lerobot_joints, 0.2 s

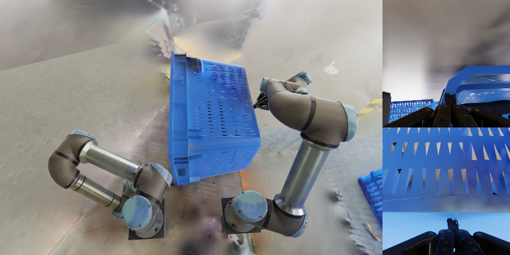R joints -110 -126 -89 -71 129 66, 584 -396 446, 1 67 -74, 100 -3 -1, 0. L joints -27 -179 -129 -23 59 169, 258 125 62, 12 -90 -42, 99 10 6, 1. Camera -154 12 1458, 52 -2 -85, -5 -100 -1
{"right_j1.pos": -109.7, "right_j2.pos": -126.5, "right_j3.pos": -88.9, "right_j4.pos": -71.5, "right_j5.pos": 128.9, "right_j6.pos": 66.2, "right_grip.pos": 1, "left_j1.pos": -26.9, "left_j2.pos": -178.8, "left_j3.pos": -129.3, "left_j4.pos": -23.4, "left_j5.pos": 59.4, "left_j6.pos": 168.6, "left_grip.pos": 1}

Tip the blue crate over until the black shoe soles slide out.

{"right_j1.pos": -109.0, "right_j2.pos": -125.6, "right_j3.pos": -89.0, "right_j4.pos": -72.0, "right_j5.pos": 129.0, "right_j6.pos": 66.4, "right_grip.pos": 0, "left_j1.pos": -26.9, "left_j2.pos": -178.8, "left_j3.pos": -129.3, "left_j4.pos": -23.4, "left_j5.pos": 59.4, "left_j6.pos": 168.6, "left_grip.pos": 2}
